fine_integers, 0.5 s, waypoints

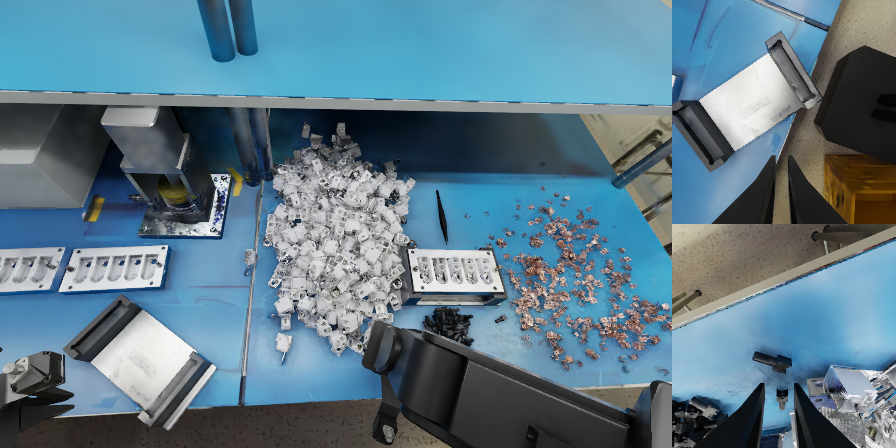R 501 -208 17, 20 -7 -98, 39 92 1, 22. L 452 205 133, 11 -32 -94, -94 -34 0, 9. Camera 432 -68 553, 50 -10 -86, -7 -99 8
50052,-20768,1679,5864,28669,-485,2155,45201,20467,13326,23853,-16645,4171,913

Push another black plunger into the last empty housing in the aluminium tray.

50208,-21021,1407,5891,28656,-520,2122,45199,20478,13319,23876,-16636,4163,920
